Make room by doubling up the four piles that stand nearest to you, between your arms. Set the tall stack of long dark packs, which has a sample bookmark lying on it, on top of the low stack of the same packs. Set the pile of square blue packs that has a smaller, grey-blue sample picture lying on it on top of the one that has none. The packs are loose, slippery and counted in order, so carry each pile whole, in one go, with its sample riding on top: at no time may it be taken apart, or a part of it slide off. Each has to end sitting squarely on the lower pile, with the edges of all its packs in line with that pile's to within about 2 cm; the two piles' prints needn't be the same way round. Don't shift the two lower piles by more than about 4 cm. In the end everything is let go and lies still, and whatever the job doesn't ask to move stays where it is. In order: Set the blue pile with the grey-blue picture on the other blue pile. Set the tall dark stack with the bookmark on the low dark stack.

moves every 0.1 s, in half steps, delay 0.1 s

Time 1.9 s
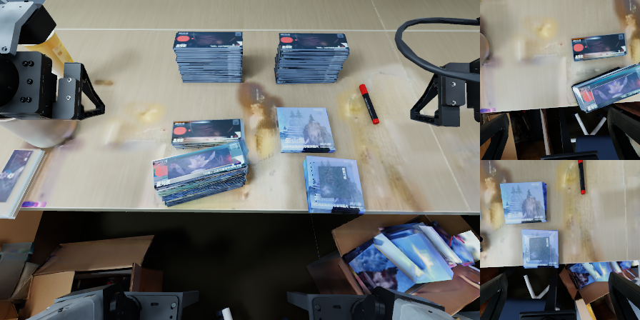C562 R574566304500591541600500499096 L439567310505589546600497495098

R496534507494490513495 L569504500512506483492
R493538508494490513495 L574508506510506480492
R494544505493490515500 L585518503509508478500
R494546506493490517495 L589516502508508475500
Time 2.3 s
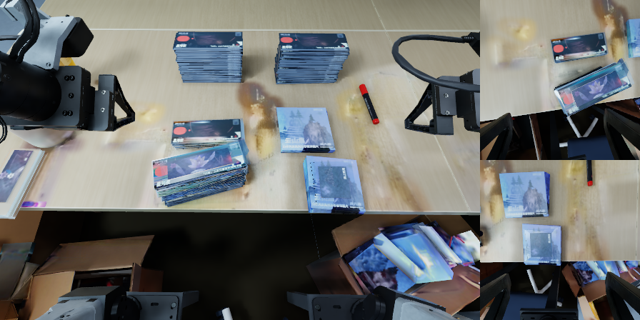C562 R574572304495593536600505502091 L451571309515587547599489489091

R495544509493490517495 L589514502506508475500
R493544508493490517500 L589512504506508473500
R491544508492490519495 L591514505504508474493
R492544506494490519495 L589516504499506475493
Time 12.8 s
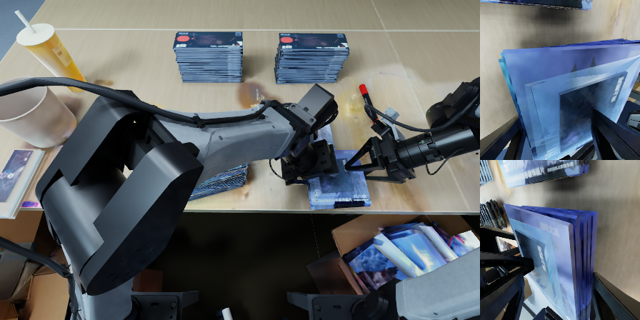C562 R564619309435576502576565498065 L546625308555584499584445501066

R453456544499500516500 L543390549518516464500
R448464559497500518500 L539400562515516465500
R444470566494502519500 L534412571512516468500
R438472573492502520500 L533428577509516469500
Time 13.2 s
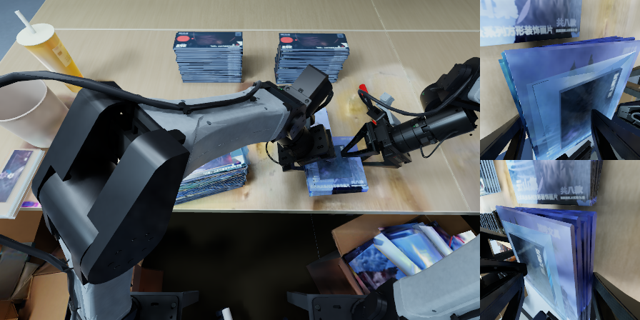C562 R562618318437578502578563501065 L544621317556583503583444500066

R435468576494500521500 L528434578507516471500
R442466553494500521500 L535434549507518471500
R440464551493500523500 L535434549507518471500
R440462553493500523500 L535434549506518473500
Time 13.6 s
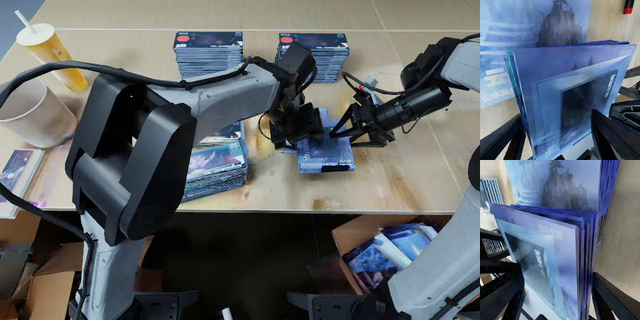C562 R559618330438578500578562502065 L541621329556583503583444502066

R436464564495498522500 L535434563507516471500
R431466567497498522500 L530438564507516471500
R433468555497498522500 L532438552509516471500
R438468546497498522500 L539438543509516471500
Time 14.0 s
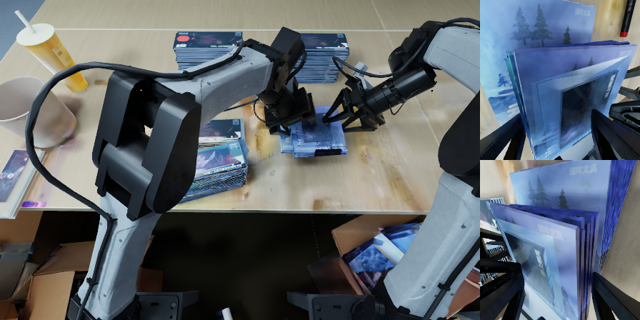C562 R556618342438579500579562503065 L538621341556582504582443503066

R444476533498498520500 L545442531511516470500
R446482525500498521500 L551446524512516468500
R447492515500496521500 L553454512512518468500
R450496512500498521500 L556458509512518468500
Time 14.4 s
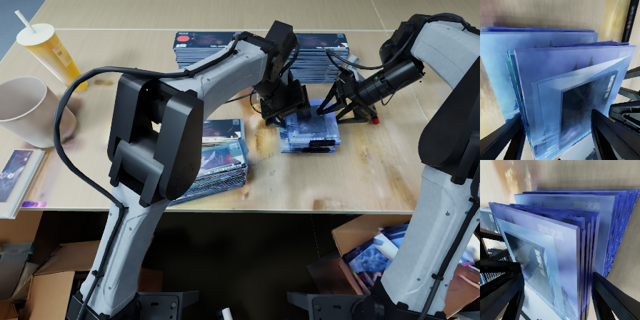C562 R555620347438579500578562503065 L537623346556582505582443503066

R451498510502498520500 L556460507512518468500
R451498508504498520500 L557462505514516469500
R453498504502498520500 L556462501512516468500
R452496500500496521500 L556464496509516469500
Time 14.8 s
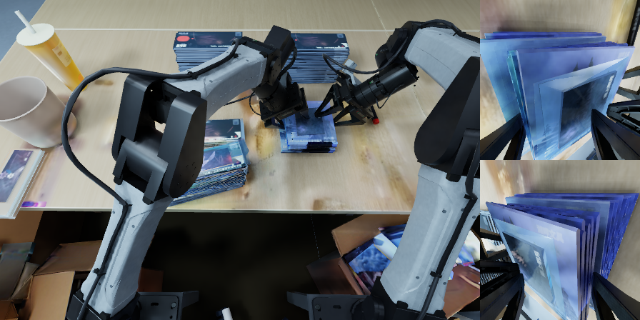C562 R555624347438579500579562503065 L537625347557582505582443503066

R463494499499498516500 L540470498507514477500
R475496501501498511500 L527482500505510483500
R492498500500498506500 L510490501503506490500
R506500500500500500500 L492500504501504496500
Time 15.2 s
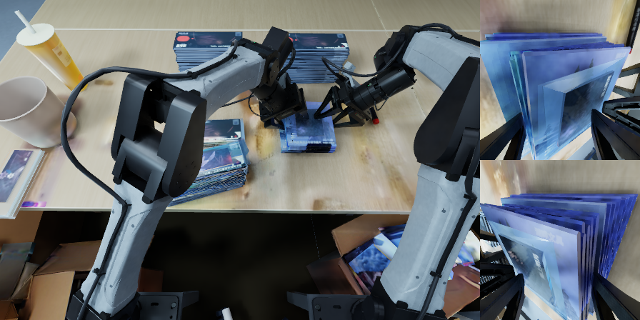C562 R555625348438579500579562503065 L536626347558582505582442503066

R518498497 L479500502500502500500
R530496497499498497500 L466502502497502501500
R530482492 L464492493
R531470493496498499500 L459480490495502503500
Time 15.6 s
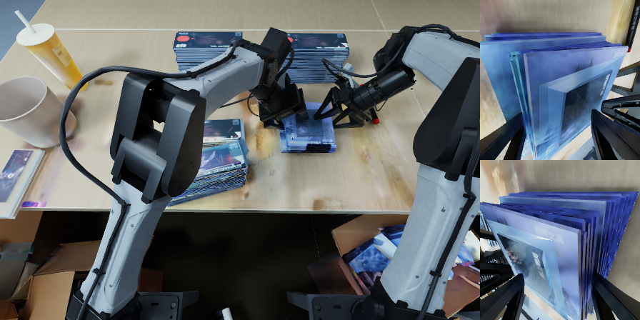C562 R555625347438578499578562503065 L536626347560580504580440502066

R529452501501500498500 L462456495497500503500
R525440508504500499500 L466432500501500503500
R518456503 L472432504
R513474498 L481434507
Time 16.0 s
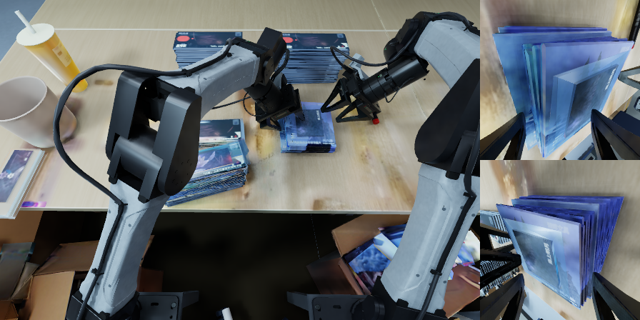C562 R558617349438578501578562504065 L533625346557582501582443504066

R511492493 L489438507508500496500
R512496495 L491442508508500494500
R513496500 L491442508510500495500
R514496502 L493446510510500495500
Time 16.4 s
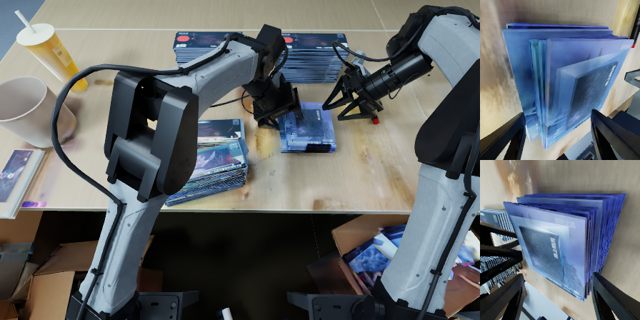C562 R558617348438578499578562503065 L532623346557582501582443504066

R511496504 L495456509508500494500
R508498502 L500478506
hold
L503512497
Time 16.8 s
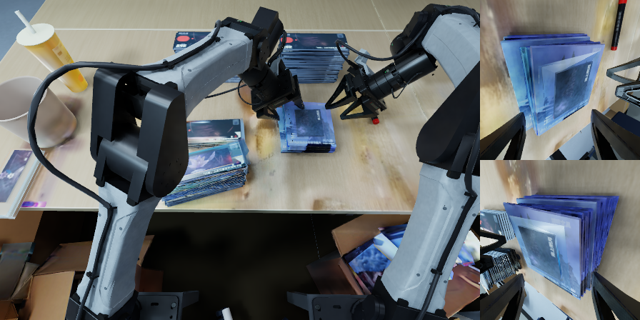C562 R559616348438578500578562503065 L531616348559581505581441501066

L503512497
L503512497
L503512497
L503512497
L503510497
L501510496
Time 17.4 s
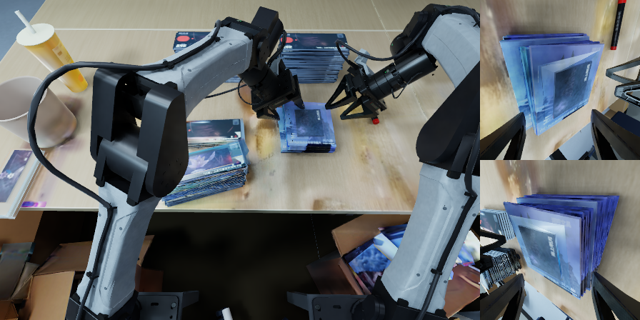C562 R559616348438578500578562503065 L532616348559580505580441501066

L501512498
L501512498
R503494497506496500500 L488500498502502501500
R505486491510494501500 L477490501504504501500
R505476485518488503500 L453472504511506499500
R505466478526484504500 L432446508520508498500
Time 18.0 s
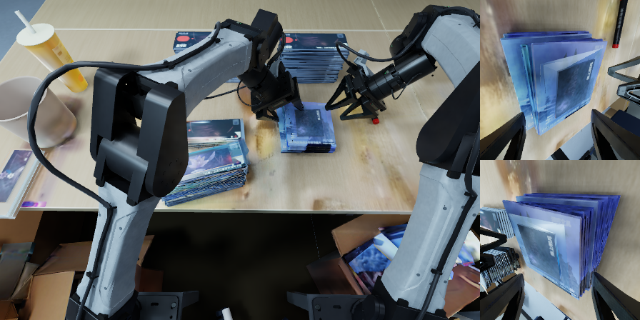C562 R559618347437578498577563506065 L530617347559580504581441499066

R505452485530486505500 L433438507520508498500
R497440489536484505507 L432420510526510496500
R491440489540482506507 L433416507531512495500
R484448483537478507505 L425424498530514497500
